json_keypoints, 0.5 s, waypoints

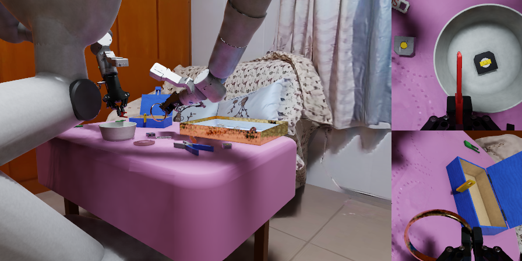R 334 -113 101, 45 85 -27, 72 -17 68, 3. L 245 4 86, -14 -38 -92, -84 54 -9, 6. Camera -518 -566 180, 92 35 -17, 36 -93 -1
{"right": {"points": [279.5, -215.2, 133.0, 325.6, -111.1, 93.4, 341.9, -115.0, 108.7]}, "left": {"points": [262.1, 49.7, 195.4, 234.1, 11.6, 84.3, 256.3, -2.6, 86.8]}}

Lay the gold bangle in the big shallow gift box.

{"right": {"points": [311.1, -231.6, 175.2, 354.7, -143.8, 105.2, 371.1, -145.3, 116.5]}, "left": {"points": [229.6, 28.4, 157.9, 202.5, -0.9, 44.3, 218.3, -13.1, 45.4]}}
